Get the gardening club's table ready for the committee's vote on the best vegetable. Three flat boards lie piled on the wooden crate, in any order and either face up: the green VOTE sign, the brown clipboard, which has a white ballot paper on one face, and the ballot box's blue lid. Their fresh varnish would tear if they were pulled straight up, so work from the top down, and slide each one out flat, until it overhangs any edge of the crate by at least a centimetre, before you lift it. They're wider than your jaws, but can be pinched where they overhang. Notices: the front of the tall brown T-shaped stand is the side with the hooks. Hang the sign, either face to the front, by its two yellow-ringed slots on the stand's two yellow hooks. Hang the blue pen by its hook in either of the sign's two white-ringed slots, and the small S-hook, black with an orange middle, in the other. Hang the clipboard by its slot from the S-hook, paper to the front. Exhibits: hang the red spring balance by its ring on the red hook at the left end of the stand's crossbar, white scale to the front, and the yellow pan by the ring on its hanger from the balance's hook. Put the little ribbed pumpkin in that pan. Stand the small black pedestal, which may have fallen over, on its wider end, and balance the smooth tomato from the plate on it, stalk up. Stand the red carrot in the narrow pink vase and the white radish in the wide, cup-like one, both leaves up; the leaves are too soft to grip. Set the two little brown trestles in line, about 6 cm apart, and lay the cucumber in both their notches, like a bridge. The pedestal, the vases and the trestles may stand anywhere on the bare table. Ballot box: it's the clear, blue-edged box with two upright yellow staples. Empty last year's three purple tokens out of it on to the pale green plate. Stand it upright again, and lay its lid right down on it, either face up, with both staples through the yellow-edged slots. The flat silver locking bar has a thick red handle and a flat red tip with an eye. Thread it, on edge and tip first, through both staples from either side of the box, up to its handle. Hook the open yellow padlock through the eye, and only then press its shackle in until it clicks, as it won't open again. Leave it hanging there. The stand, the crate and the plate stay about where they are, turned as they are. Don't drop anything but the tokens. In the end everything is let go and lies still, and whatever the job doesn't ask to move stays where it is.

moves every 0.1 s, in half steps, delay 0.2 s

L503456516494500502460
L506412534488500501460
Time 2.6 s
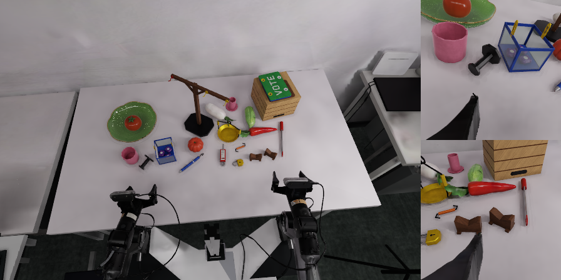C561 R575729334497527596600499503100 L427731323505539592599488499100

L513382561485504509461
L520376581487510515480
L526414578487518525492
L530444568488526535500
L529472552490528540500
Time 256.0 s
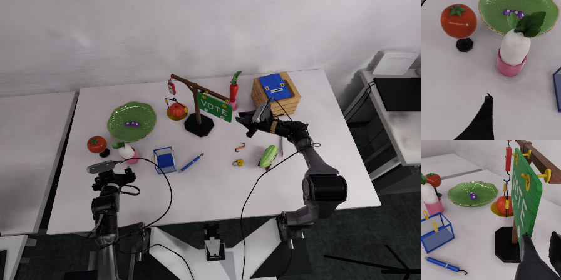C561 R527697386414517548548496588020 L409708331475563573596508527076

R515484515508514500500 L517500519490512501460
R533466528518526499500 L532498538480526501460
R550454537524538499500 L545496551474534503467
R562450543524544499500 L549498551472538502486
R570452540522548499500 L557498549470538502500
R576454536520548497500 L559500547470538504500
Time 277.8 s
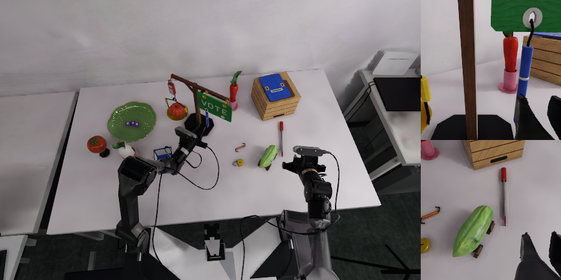C561 R582710342507558581600497493020 L485726392549500587587506451023

hold
hold
hold
hold
R499486520497492490540 L480478499498496502500
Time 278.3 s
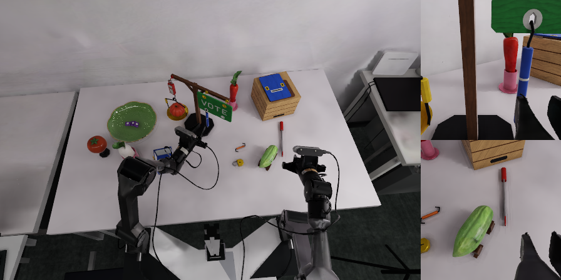C561 R582710342507558581600497493020 L485726392549500587587506451023

R498474538493482482540 L460456500496490504500
R500472540493482480540 L456454500494490504500
R500474540493480478540 L448456495494488506500
R500478542493478476534 L440458491490486505500
R501476546491476475517 L433454488490484505500
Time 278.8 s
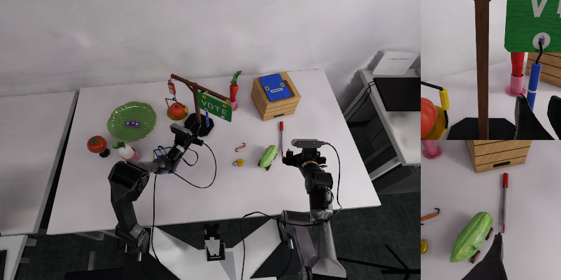C561 R582705347506560580600490500074 L480719391546502589588507454023

R500484532495482482505 L452468493492488504500
R500486534495480482500 L449474489492488504500
R498486540493480480500 L439474483490486505500
R497482550493476478500 L425468478488482505500
R498488534495484484500 L447478485490488503500
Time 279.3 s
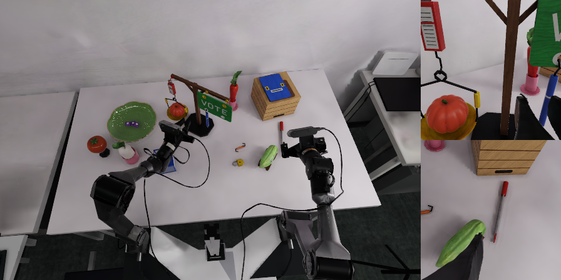C561 R583701356504562578596477514099 L469710388538509592592508461023

R500490536495482482500 L445484483488486503500
R498492542493478482500 L439486477488484503500
R499488552493474478500 L426484468486482505500
R498492536495482484500 L445490479490486503500
R496496538495482484500 L445494475488486501500
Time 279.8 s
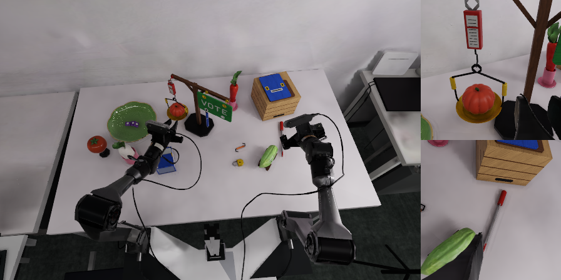C561 R583698366502565576591467527099 L456705383528517594595509470023

R496496542495480484500 L440496469486484501500
R495496554493476480500 L424496462484480501500
R496498538495482484500 L445498473488486501500
R494500538495480484500 L448504471486484501500
R494502544495478482500 L442506465484482501500
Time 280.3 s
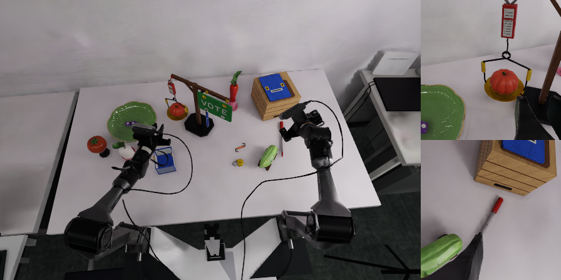C561 R584697375500568573583460538099 L444702377518524595597509479023

R495504554495474480500 L430506454482478501500
R494504538495480484500 L450506467486484499500
R494504538495480484500 L454508463484484499500
R493506546495480484500 L448510457484482499500
R493510556495476482500 L437514446480478499500
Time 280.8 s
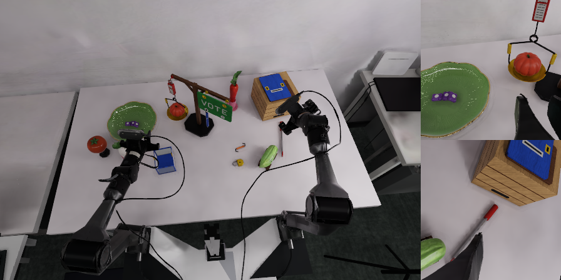C561 R583698386497572570571452551099 L431702369506534594599510491023

R494508538497480486500 L456512462486482499500
R492510538497480486500 L458514458484482499500
R492512544495478484500 L455514449484480497500
R491516556495474482500 L445516437480476497500
R492512538497480486500 L462514454484484495500
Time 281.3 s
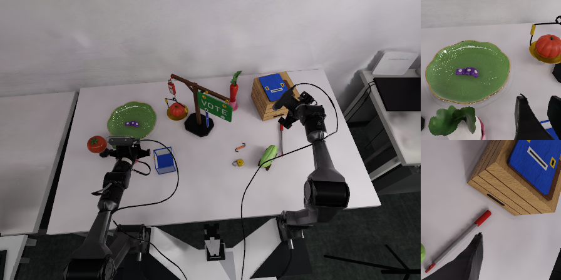C561 R583700396496574567559447562099 L421703360494544590599510501023

R490516538497480486500 L471516448484484495500
R488518543497478486500 L473518440484484495500
R487522553495474482500 L466520426482478493500
R490516538497480488500 L475516447486484495500
R490518536497480488500 L481518443486484495500
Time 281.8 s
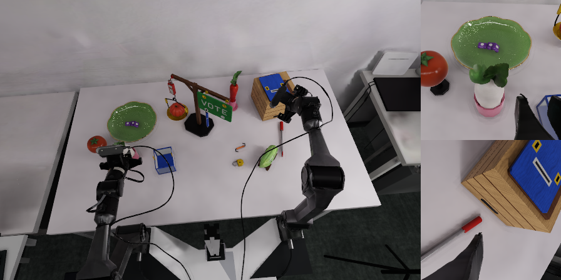C561 R582703405495576564545444570099 L414705349485552584599509512023

R488522539495478486500 L486520435486484493500
R487528549495474484500 L482524421482480493500
R488522533495480488500 L487518443486486493500
R488530537495478486500 L496510470492492496500
R485538547495474484500 L500504492
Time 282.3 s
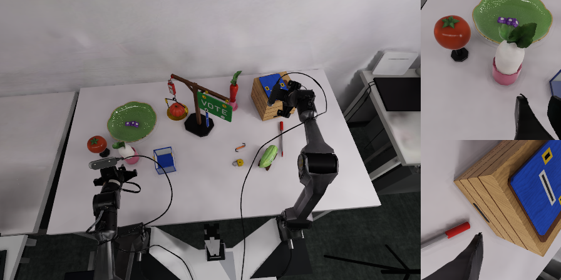C561 R581709417493579560527443578099 L409708334475561575597509524023

R485536545497474484500
R486538539495474484500
R486532535497476486500
R486528533497478488500
R487524525497480490500
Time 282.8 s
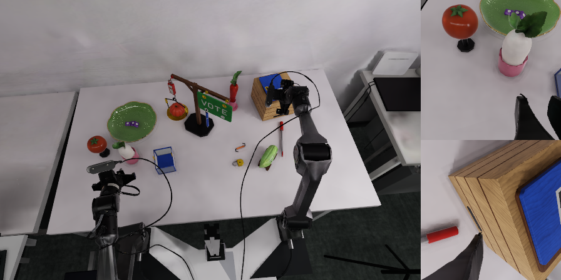C561 R580717426492582556509444583099 L409708331474563573596508527023

R487514513498488494500
R488512507500492496500
R490512505
R492512508
R492514508
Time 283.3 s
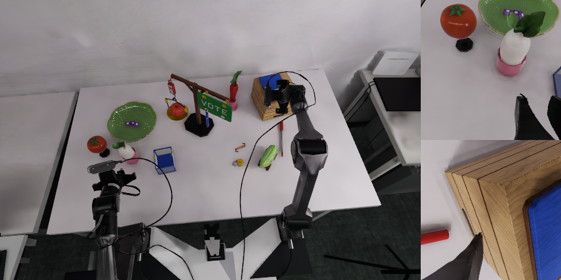C561 R579722431492584554498446584099 L409708331475563573596508527023

R492514508
R492514508
R492512506
R492506504
R492502502
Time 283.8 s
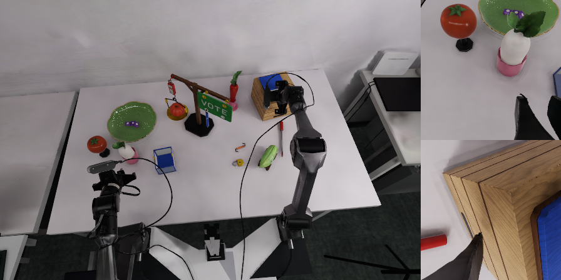C561 R579725432492584554498446584099 L409708331474563573596508527023

R492498500
R492498500
R492500500
R492500500
R494498500
R496498498
hold
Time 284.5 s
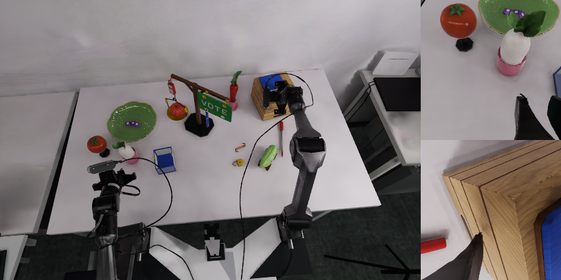C561 R578726433491584554497445584099 L409709331475563573596508527023

hold
R500494500
R500494500
R500494500
R500494500
R500494500
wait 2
